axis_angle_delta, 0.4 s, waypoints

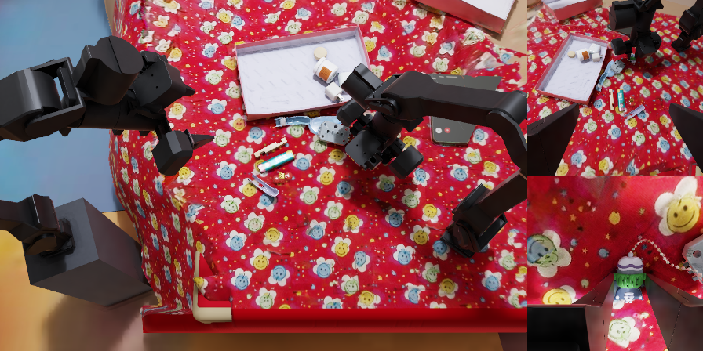R 187 -240 20, 4 3 -100, 75 66 5, 25. L 131 87 285, 27 -70 -66, -93 -38 2, 86. Camera -217 -28 934, 35 2 -94, 0 -100 -2

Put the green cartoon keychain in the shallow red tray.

right position: 0.1 0.0 2.5; rotation: -0.13 0.05 -0.99 0.6; gripper: 0.0
left position: 0.0 0.0 0.0; rotation: -0.93 0.18 0.31 0.1; gripper: 8.6
